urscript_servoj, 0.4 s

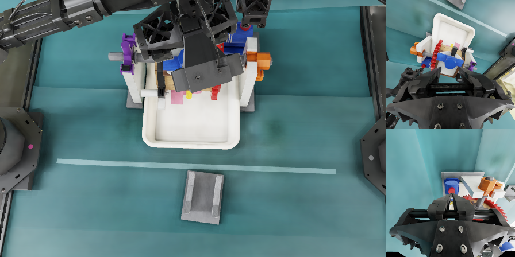R joints -37 22 -14 0 81 143, 277 -97 163, 0 0 -100, -100 1 0, 0. L joints 14 21 -33 4 101 85, 130 25 263, 8 0 -100, -32 95 -3, 51. Camera -176 0 785, 30 2 -95, 3 -100 -1
servoj([-0.6404, 0.3774, -0.2377, 0.0062, 1.4156, 2.4907]) # right
rq_move(255) # right
servoj([0.2415, 0.3687, -0.5709, 0.0764, 1.7541, 1.4819]) # left
rq_move(68) # left

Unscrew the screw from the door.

servoj([0.2359, 0.3612, -0.5023, 0.0791, 1.7009, 1.4718]) # left
rq_move(67) # left
